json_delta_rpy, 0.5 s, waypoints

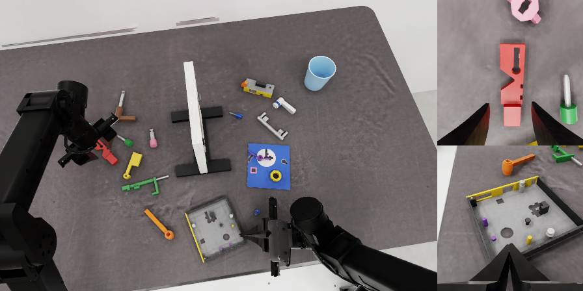R 176 -68 32, 15 85 -51, 98 -18 -1, 0. L 444 274 41, -1 -1 -100, 63 -78 0, 41. Camera 149 -6 747, 35 -4 -94, -14 -99 -1

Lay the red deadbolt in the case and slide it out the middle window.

{"right": {"position": {"x": 0.0, "y": -6.4, "z": -19.2}, "rotation": {"roll": -2.1, "pitch": 1.8, "yaw": -1.2}}, "left": {"position": {"x": 1.3, "y": 0.7, "z": -23.9}, "rotation": {"roll": 0.1, "pitch": 0.1, "yaw": 0.0}}}
